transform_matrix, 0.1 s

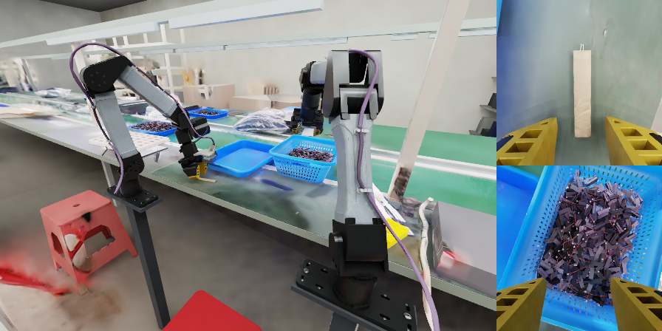R 460 -96 183, 48 19 -86, 34 -94 -1, 59. L 213 232 19, 7 -31 -95, -97 -24 1, 40. Camera -337 -324 397, 78 47 -40, 52 -86 0
right matrix: 0.806 0.343 0.482 0.460 0.287 -0.939 0.189 -0.096 0.518 -0.014 -0.855 0.183; gripper: 0.059
left matrix: 0.235 -0.970 0.069 0.213 -0.918 -0.245 -0.313 0.232 0.321 0.010 -0.947 0.019; gripper: 0.040

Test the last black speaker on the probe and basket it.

right matrix: 0.831 0.328 0.449 0.432 0.288 -0.945 0.157 -0.111 0.475 -0.001 -0.880 0.195; gripper: 0.065
left matrix: 0.232 -0.970 0.078 0.209 -0.915 -0.245 -0.321 0.234 0.330 0.003 -0.944 0.065; gripper: 0.053
